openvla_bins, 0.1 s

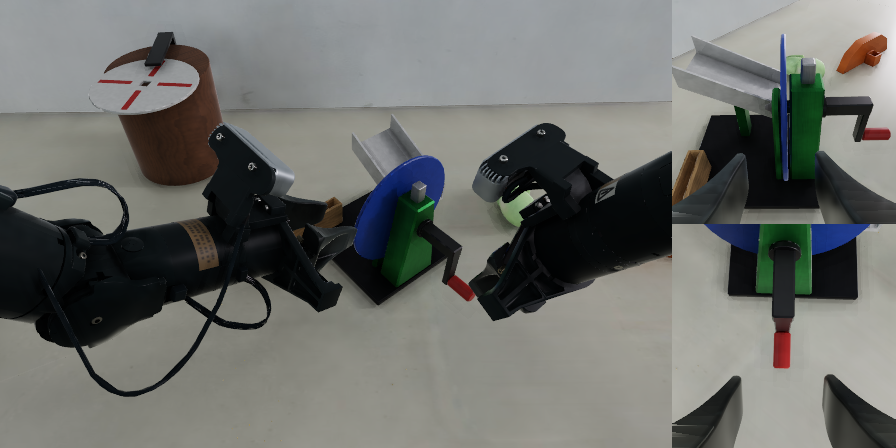R 153 44 423, -30 34 89, 77 -46 44, 44. L -7 1 440, 71 -16 68, 64 55 -54, 37. Camera 451, -1 -69 -72

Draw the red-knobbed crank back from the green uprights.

128 129 130 127 128 128 113 128 128 128 128 128 128 93
